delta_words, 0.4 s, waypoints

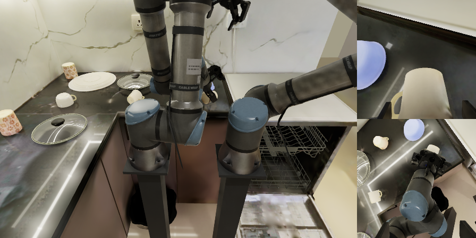R 139 144 795, -24 92 31, 77 38 -52, 88. L 150 536 985, 29 80 53, 49 35 -80, 87. Camera 579, -1 57 82, 100 3 0

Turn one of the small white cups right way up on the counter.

R left 4 up 9 away 4 tipnear 1 cw 5 tipleft 6 L right 3 down 8 away 7 tipaway 0
